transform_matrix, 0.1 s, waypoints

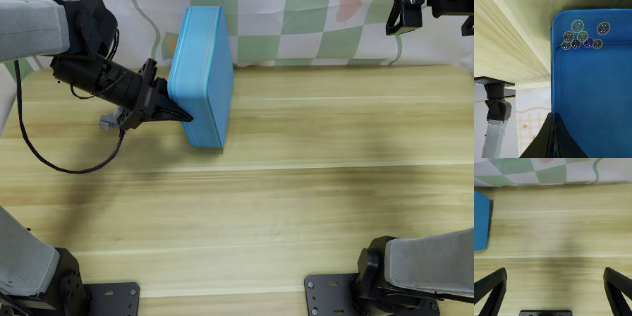R 272 -270 293, 44 1 -90, -1 -100 -2, 98. L 274 57 119, -6 -81 -59, 98 -15 9, 3. Camera -77 -3 557, 52 -5 -85, -4 -100 3
right matrix: 0.899 -0.009 0.438 0.272 -0.018 -1.000 0.015 -0.270 0.438 -0.021 -0.899 0.293; gripper: 0.098
left matrix: 0.161 0.985 -0.064 0.274 0.572 -0.145 -0.807 0.057 -0.804 0.093 -0.587 0.119; gripper: 0.003

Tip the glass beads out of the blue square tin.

right matrix: 0.899 -0.010 0.439 0.272 -0.018 -1.000 0.015 -0.270 0.438 -0.021 -0.898 0.293
left matrix: 0.194 0.978 -0.078 0.268 0.489 -0.165 -0.856 0.053 -0.850 0.128 -0.510 0.125; gripper: 0.000
